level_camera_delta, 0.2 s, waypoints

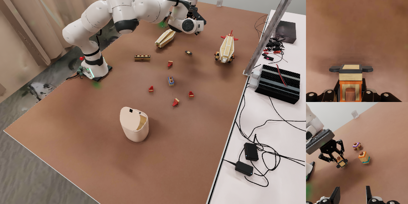R 286 671 1262, 29 48 83, 70 48 -53, 44. L 318 810 1610, -5 100 -6, -97 -4 23, 32. Camera 848, -3 78 62, 100 3 0

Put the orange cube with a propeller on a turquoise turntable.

R500500500500500500501 L501506508504500499468
